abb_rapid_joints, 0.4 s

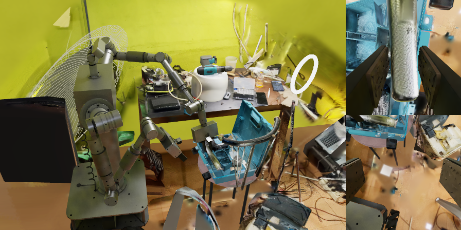R joints 102 -105 -71 -141 18 114 -5, 353 -306 317, 55 16 -82, 27 -96 0, 75. L joints -16 102 32 -47 -138 41 17, 560 -83 133, 17 -21 -96, -96 -27 -11, 29. Camera 142 -1491 1376, 12 82 -56, 99 -14 0
T_ROB_R: MoveAbsJ [102.1,-105.2,-70.8,-141.0,17.8,114.0,-5.0], vmax, fine, tool0;
T_ROB_R: g_MoveTo 74.7;
T_ROB_L: MoveAbsJ [-16.5,101.5,32.2,-46.9,-138.2,41.1,16.9], vmax, fine, tool0;
T_ROB_L: g_MoveTo 28.5;

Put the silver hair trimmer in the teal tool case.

T_ROB_R: MoveAbsJ [102.8,-105.2,-71.1,-140.9,17.3,114.3,-4.7], vmax, fine, tool0;
T_ROB_R: g_MoveTo 73.3;
T_ROB_L: MoveAbsJ [-13.1,102.1,30.9,-44.5,-137.1,39.3,24.0], vmax, fine, tool0;
T_ROB_L: g_MoveTo 14.9;
